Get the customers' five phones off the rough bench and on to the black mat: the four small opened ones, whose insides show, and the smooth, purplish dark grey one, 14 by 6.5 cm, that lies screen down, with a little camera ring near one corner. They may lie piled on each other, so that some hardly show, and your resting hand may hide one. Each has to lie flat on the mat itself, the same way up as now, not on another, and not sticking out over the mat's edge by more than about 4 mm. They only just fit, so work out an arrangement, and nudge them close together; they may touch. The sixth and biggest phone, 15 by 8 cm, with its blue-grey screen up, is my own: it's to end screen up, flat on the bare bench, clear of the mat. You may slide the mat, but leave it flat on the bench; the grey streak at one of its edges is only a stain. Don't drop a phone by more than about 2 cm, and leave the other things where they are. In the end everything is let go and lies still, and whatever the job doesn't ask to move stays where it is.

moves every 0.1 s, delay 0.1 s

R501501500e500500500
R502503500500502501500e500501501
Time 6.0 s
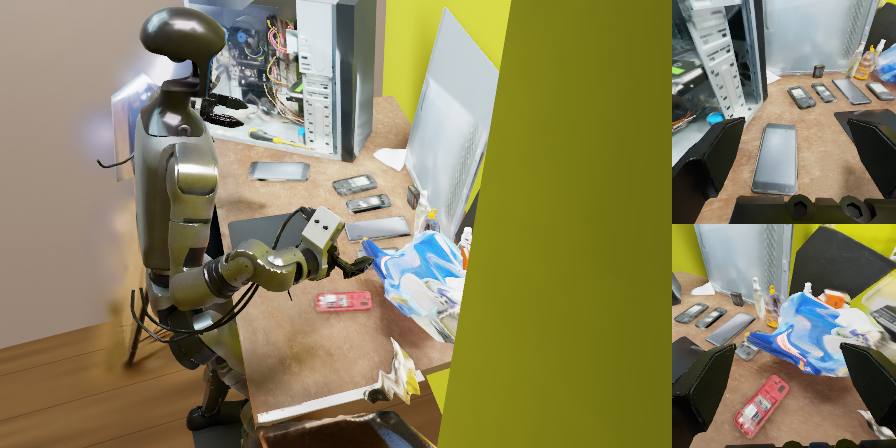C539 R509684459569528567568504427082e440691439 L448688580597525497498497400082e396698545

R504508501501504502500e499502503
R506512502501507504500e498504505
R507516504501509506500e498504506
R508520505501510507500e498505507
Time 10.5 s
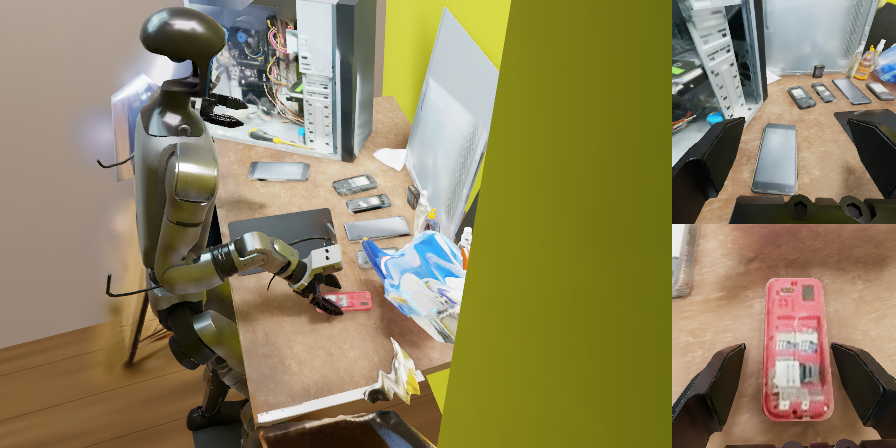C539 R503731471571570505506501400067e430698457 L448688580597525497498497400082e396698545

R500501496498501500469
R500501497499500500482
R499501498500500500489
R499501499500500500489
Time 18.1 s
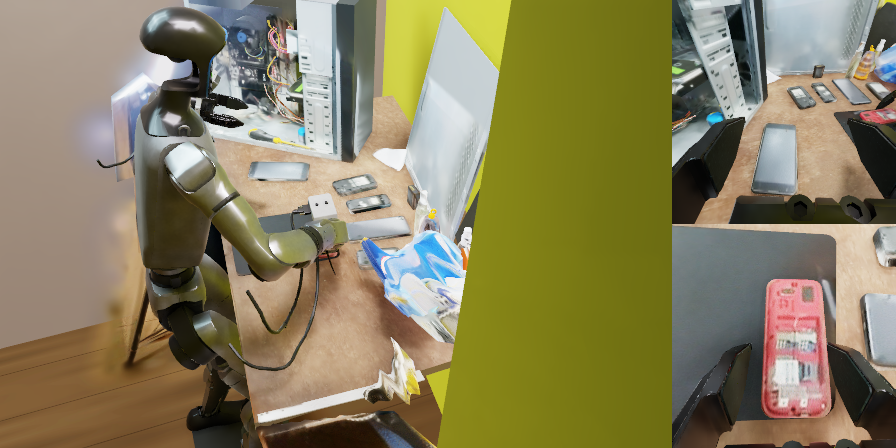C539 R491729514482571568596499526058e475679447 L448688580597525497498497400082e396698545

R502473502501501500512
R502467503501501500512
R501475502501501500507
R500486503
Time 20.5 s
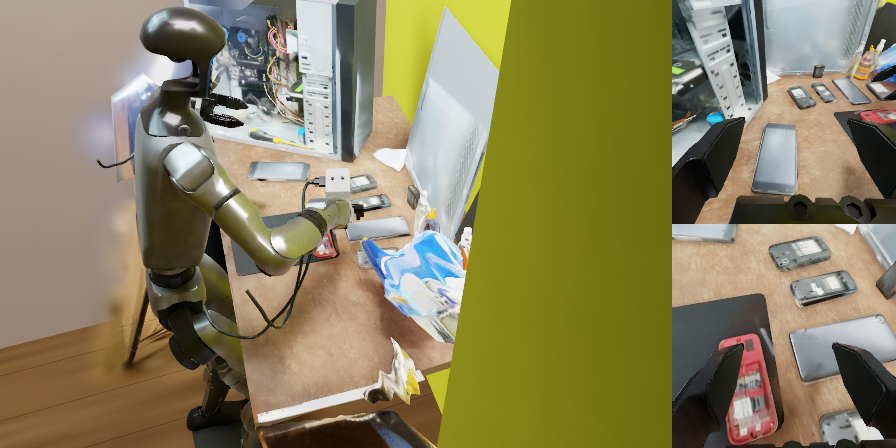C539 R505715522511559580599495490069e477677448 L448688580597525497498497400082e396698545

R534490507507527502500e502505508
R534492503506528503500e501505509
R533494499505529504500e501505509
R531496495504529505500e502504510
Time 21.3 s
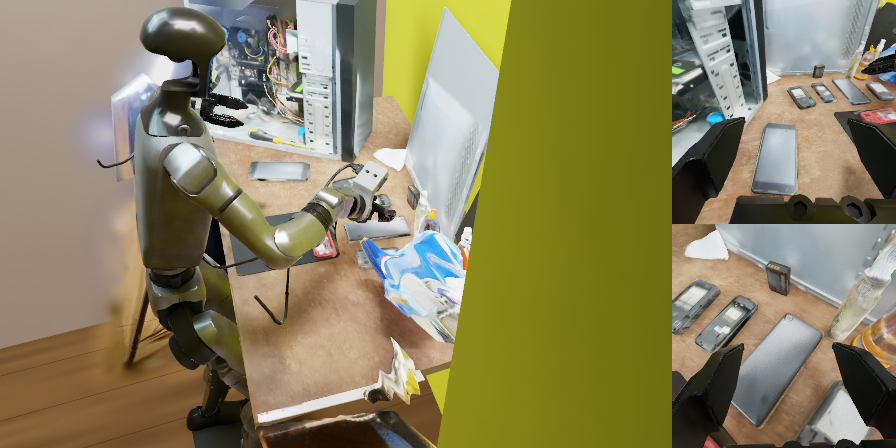C539 R527712520556557560569507428069e478680455 L448688580597525497498497400082e396698545

R510509484496525510500e501503511
R505510484495523511500e501503511
R501511484494521512500e501503511
R496511485493519512500e501503510
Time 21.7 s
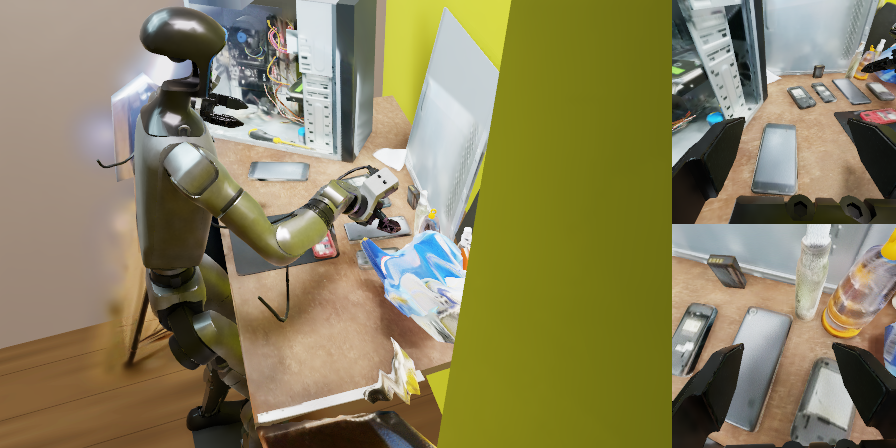C539 R529715514563567539544510411069e478681458 L448688580597525497498497400082e396698545

R494510485493517512500e501502509
R491509487493514511500e500502509
R489508488493512511500e500502508
R488507491493509510500e500502508
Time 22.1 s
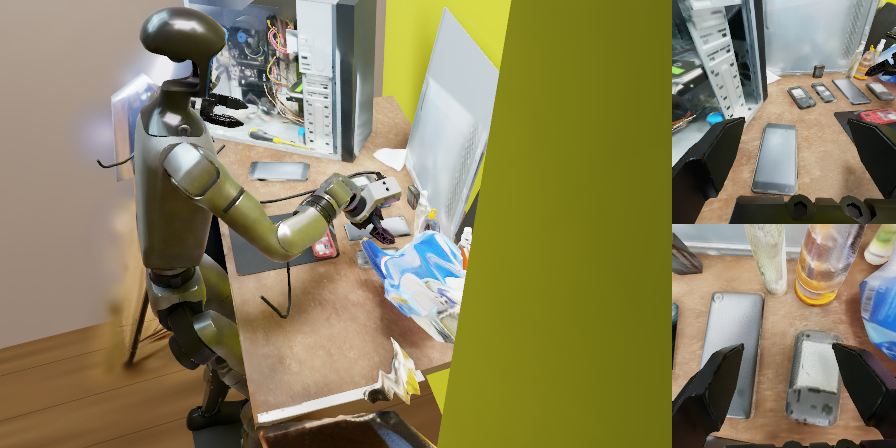C539 R527719508559579520524507403069e479682461 L448688580597525497498497400082e396698545

R489505492493507509500e500501507
R489504494494506507500e500501507
R491503495495504506500e500501505
R492502498496502504500e500500504
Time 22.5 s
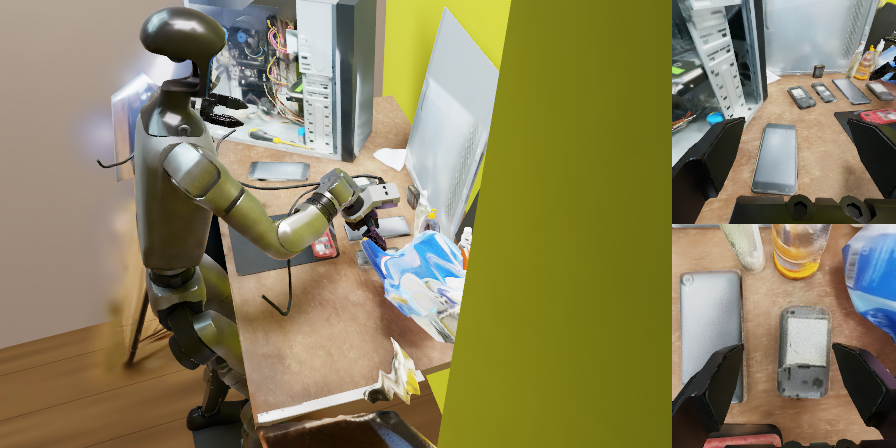C539 R523721505552585509514502401069e479683463 L448688580597525497498497400082e396698545

R495501500497501503500e501500503
R497500502e500500503
R498500503
R498500503
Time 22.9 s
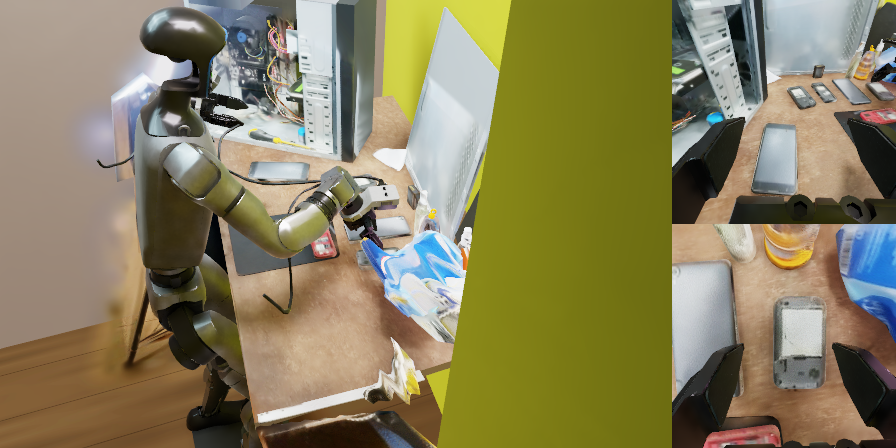C539 R523721504549587506512500401069e479683464 L448688580597525497498497400082e396698545

R498500503
R498500503
R499500502
hold
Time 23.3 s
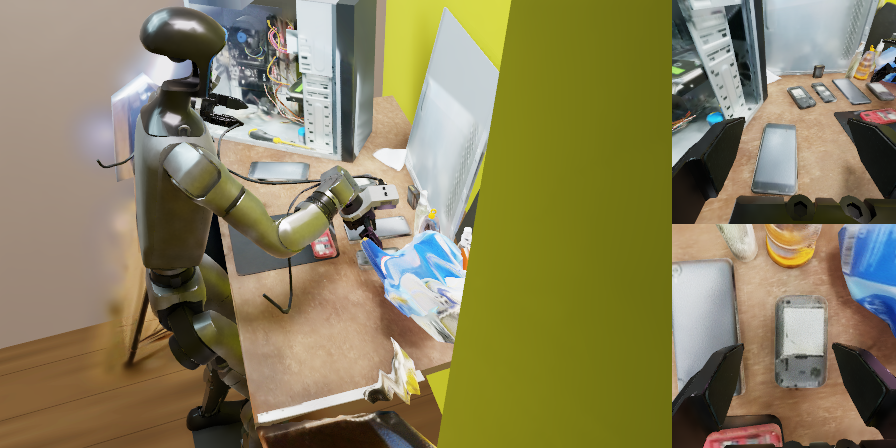C539 R522721504549587506512500401069e479683464 L448688580597525497498497400082e396698545

hold
hold
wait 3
R505511492500501500500
R509524484500502500500
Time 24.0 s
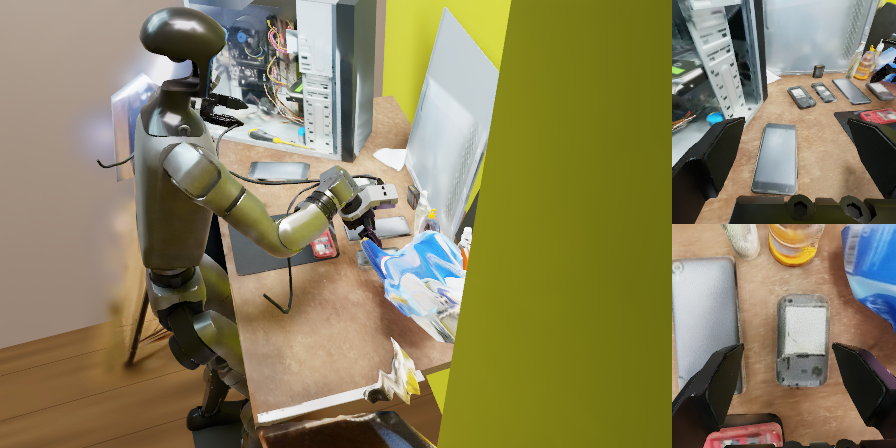C539 R522721505549587508514501401069e478683464 L448688580597525497498497400082e396698545

R508522484499503500500
R504519489498503500500
R501518496
R500518496
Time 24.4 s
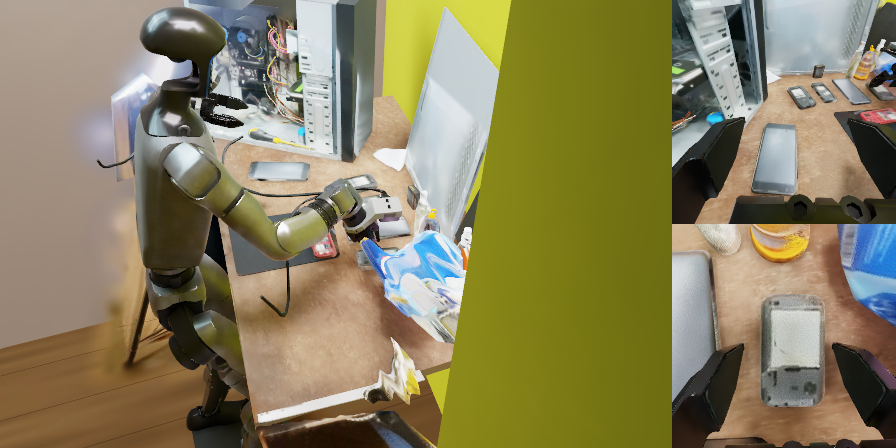C539 R524728502550587506512500401069e478684463 L448688580597525497498497400082e396698545

R500514496
R500509496
R499506496
R499504496
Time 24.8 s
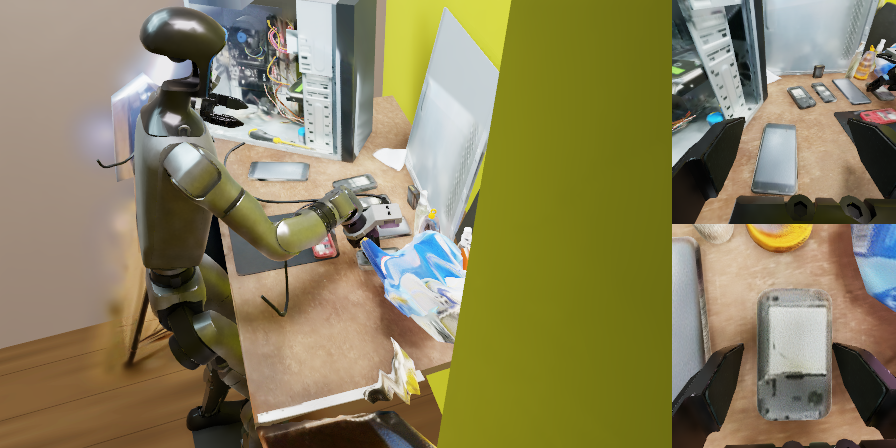C539 R525731502550587506511500401069e477684464 L448688580597525497498497400082e396698545

R498503497
R499503497
R499503497
R499502498500500500473
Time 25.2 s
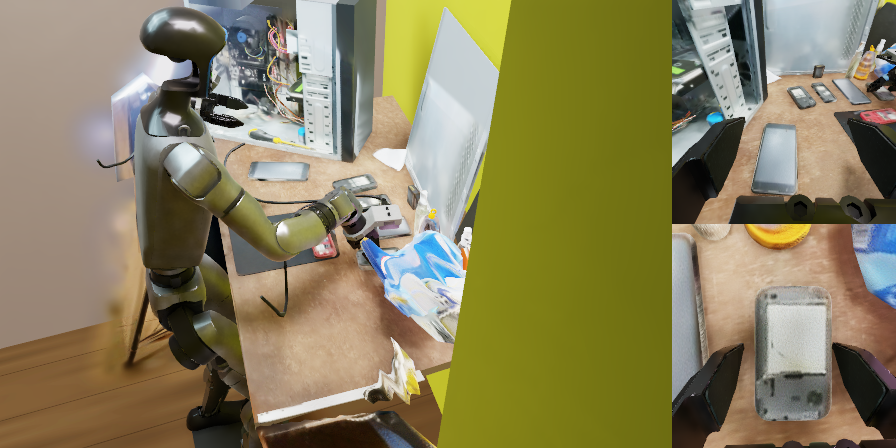C539 R524731501550587505511500401069e477685464 L448688580597525497498497400082e396698545

R499502498500500500473
R499502499500500501484
R499502499500500501489
R499502499500500501489
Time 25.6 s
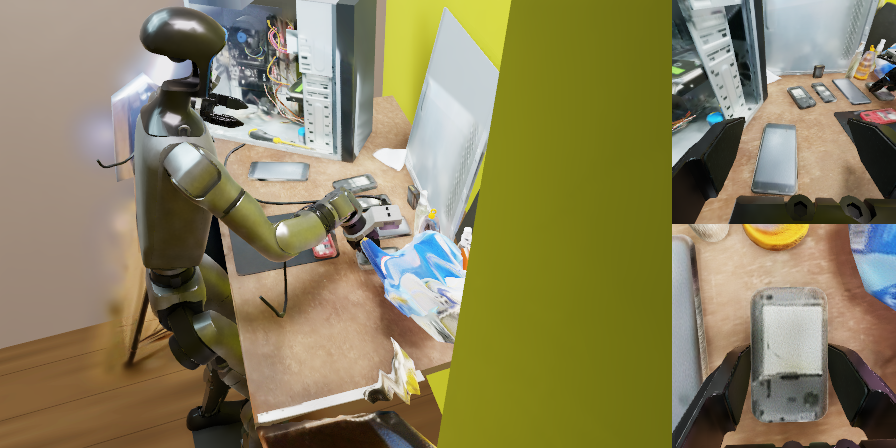C539 R525731501550586505511500401054e477685464 L448688580597525497498497400082e396698545

R499502499500500501489
R499497499
R499491499
R496485502
R494480506
R491476511
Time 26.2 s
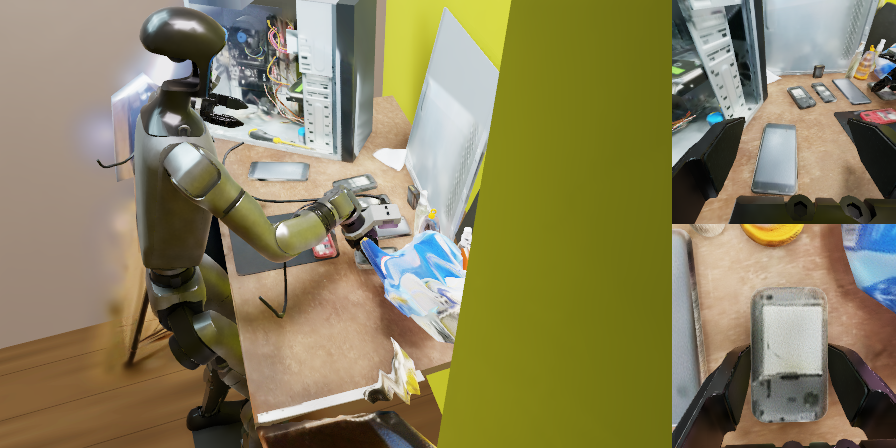C539 R523729501549587504511498401054e477685463 L448688580597525497498497400082e396698545

R488475513
R492481511e496505507
R497489507e497504506
R502493502
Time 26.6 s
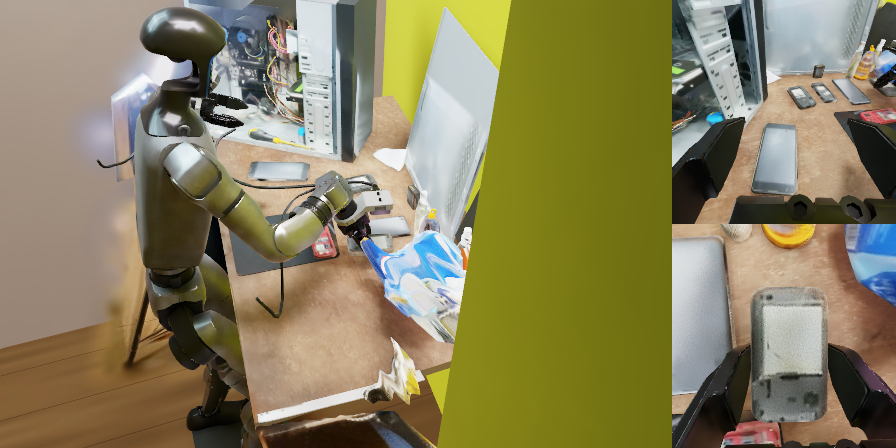C539 R519724504547588506512500401054e476685464 L448688580597525497498497400082e396698545

R505493500
R504494501
R503495501
R503495502
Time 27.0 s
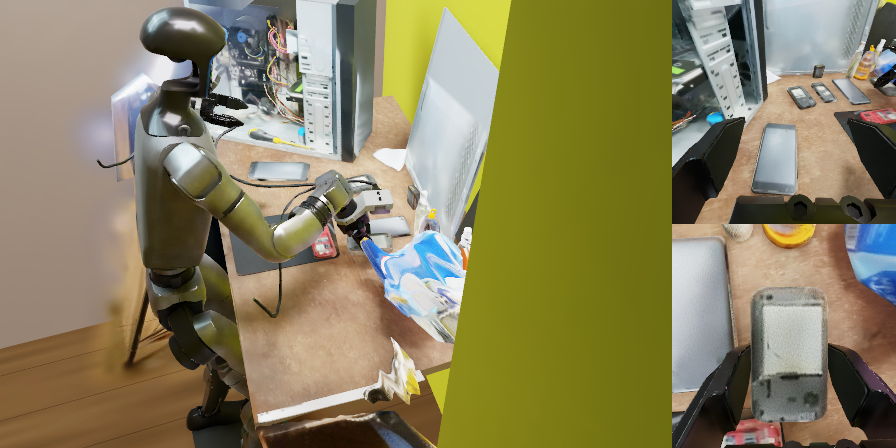C539 R519723504548587505511500401054e476686465 L448688580597525497498497400082e396698545

R502497501
R502498501
R501499501
hold
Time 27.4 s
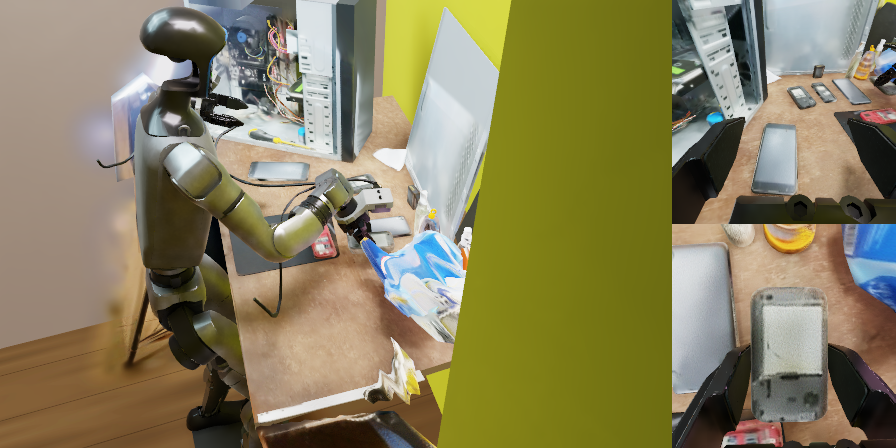C539 R520722504549587506511500401054e476686465 L448688580597525497498497400082e396698545

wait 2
R500499504500498499490e501499501
R499495514501491496490e502498501
R495491528503482493490e504496502
R488488541503472490490e505494503
R479486550504464489490e507492504
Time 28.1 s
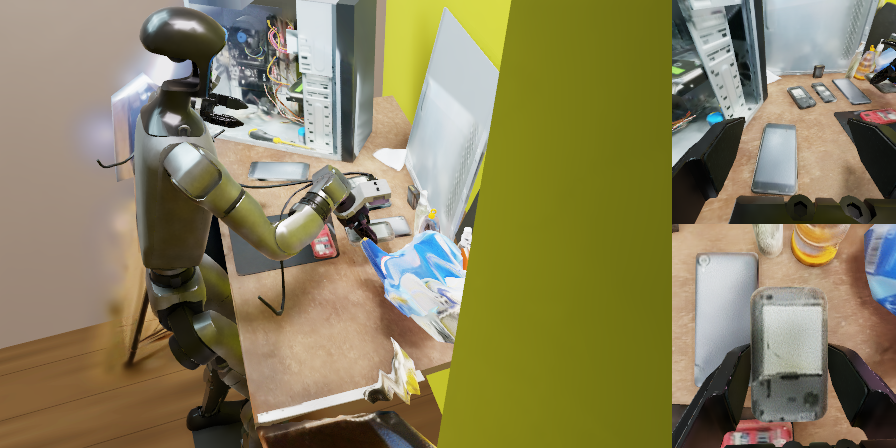C539 R519719512554582518528502404054e478684466 L448688580597525497498497400082e396698545

R467488554503457489490e508491505
R454493553501452491490e508490505
R441499547499449493490e508489506
R431506535496448495490e508489505
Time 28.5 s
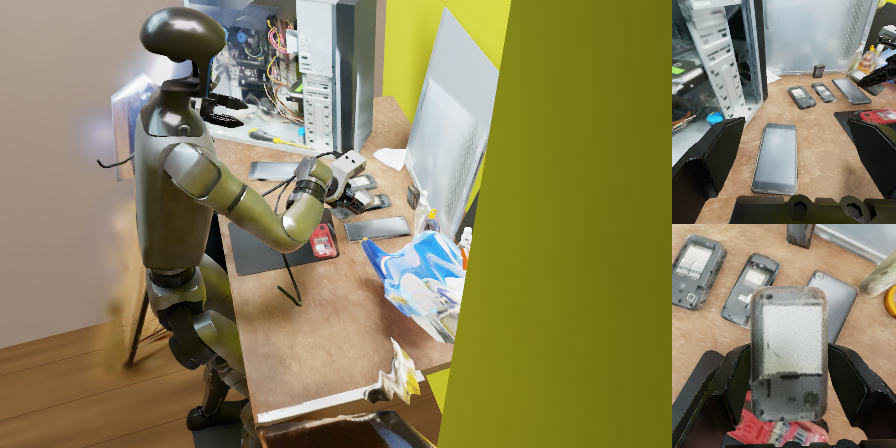C539 R505715532544575549575499434054e481681467 L448688580597525497498497400082e396698545

R425513520493449498490e508489504
R425519505490451500490e507489504
R430522490488455502490e506489503
R440523480487461503490e505491502
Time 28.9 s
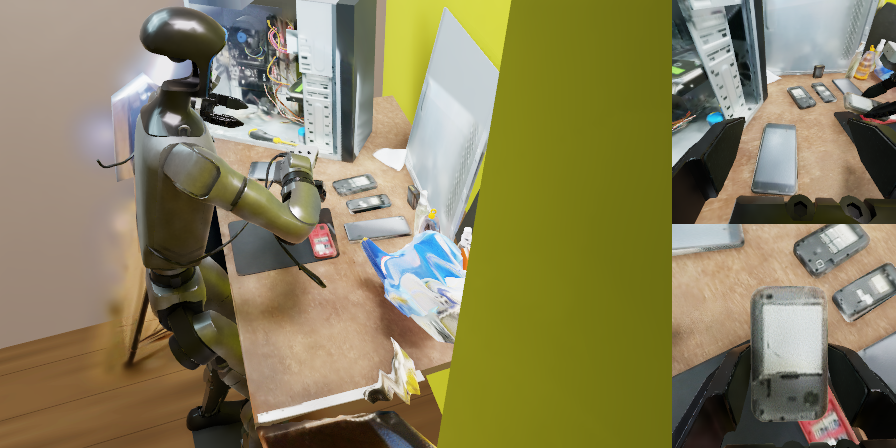C539 R480719537511580560599494490054e483676469 L448688580597525497498497400082e396698545

R451521475487469503490e504492502
R464517477489477503490e503495502
R477511482492485503490e502497501
R489506490496493502490e500499500
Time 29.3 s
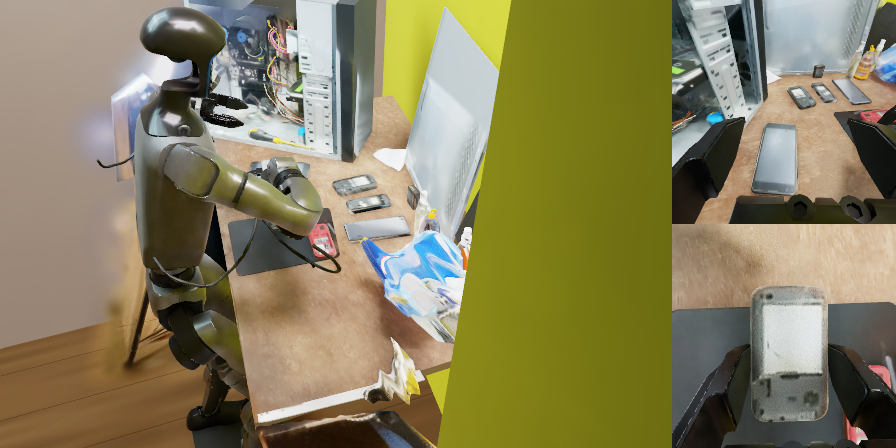C539 R466724529490587549597498522054e485674470 L448688580597525497498497400082e396698545

R497503496
R499502498
hold
hold
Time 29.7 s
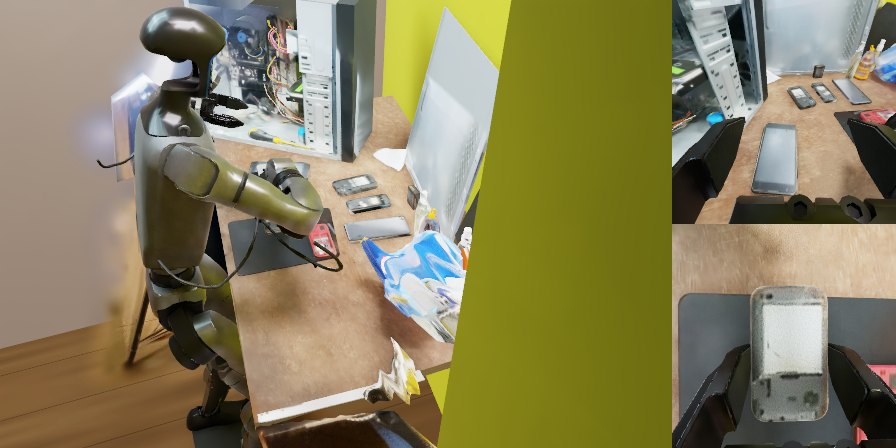C539 R465725528489587548597499525054e485674470 L448688580597525497498497400082e396698545

hold
R499504500
R498507500501500501490
R498509500
R498509500
R500509500
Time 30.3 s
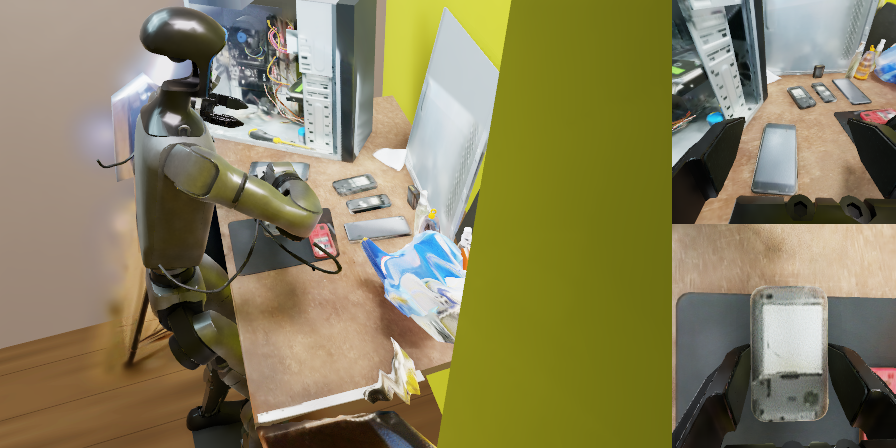C539 R465727528489587549597499524054e485675469 L448688580597525497498497400082e396698545

R499506500
R498506500
R498507500
R499506500
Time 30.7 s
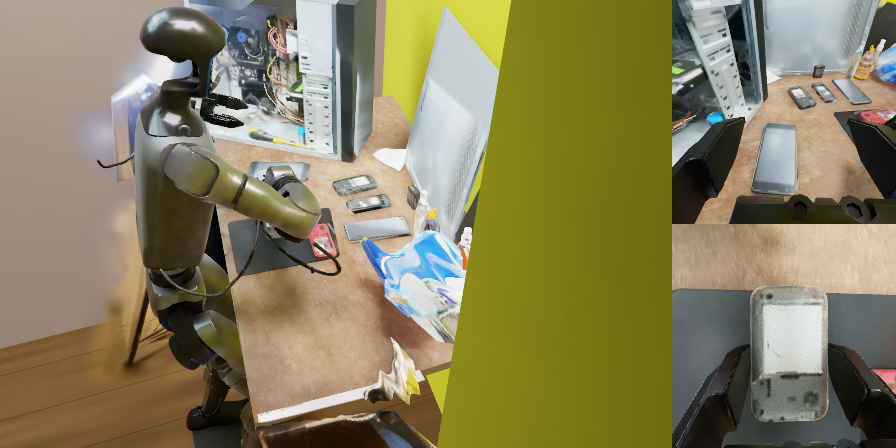C539 R465729528489587549597499524054e484675469 L448688580597525497498497400082e396698545

R499503500
R498502500
R498501500
R498501500
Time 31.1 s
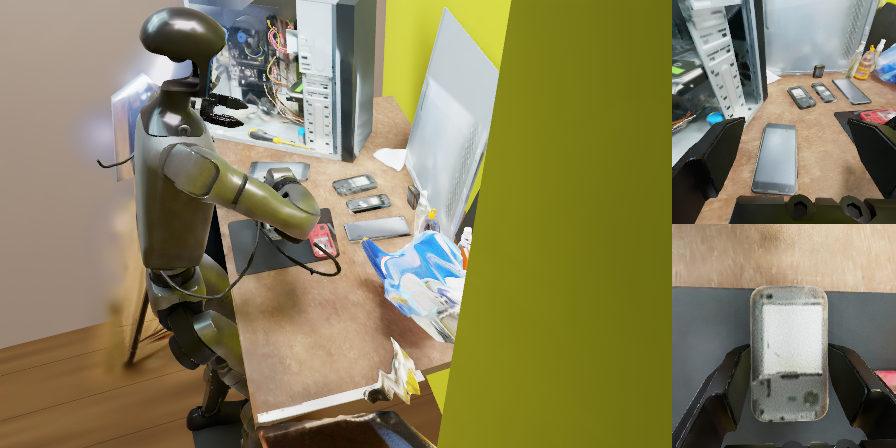C539 R465730528489587549597499524054e484676469 L448688580597525497498497400082e396698545

R498501500
R498501500
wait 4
R499501500
R499501500
R499502500
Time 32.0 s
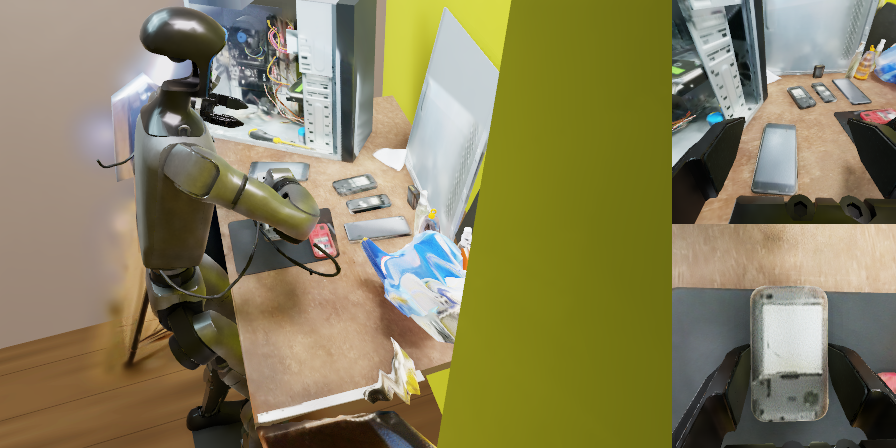C539 R465730529488587549597500525054e484676469 L448688580597525497498497400082e396698545

R500503500
R500502500
hold
R500500500500500501514
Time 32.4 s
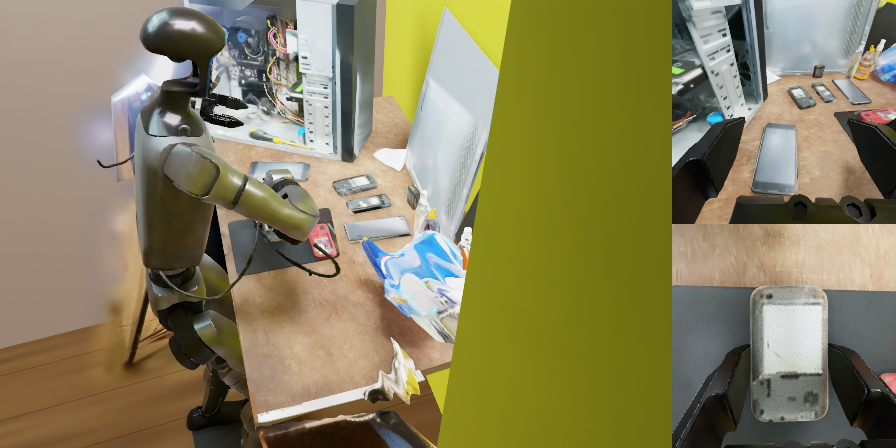C539 R465731528488587548597499524054e483676469 L448688580597525497498497400082e396698545

R500500500500500501511
R500500500500500500508
hold
hold
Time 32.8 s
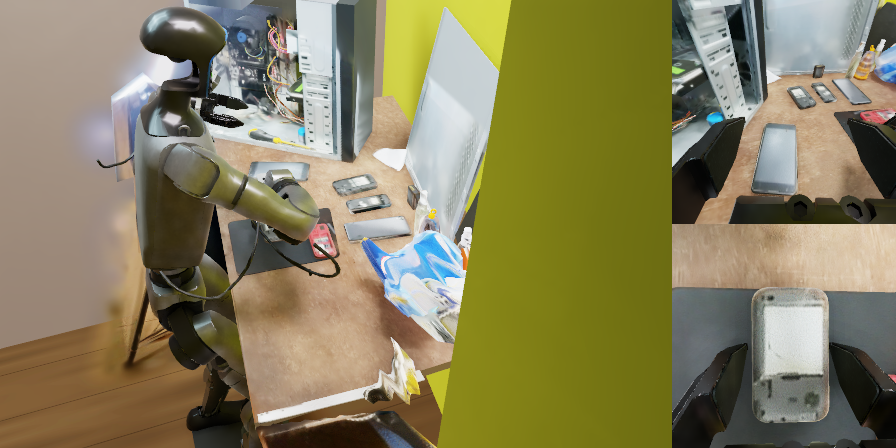C539 R465731529488586549597500524064e483676469 L448688580597525497498497400082e396698545

hold
R499497500
R499493500
R500487500
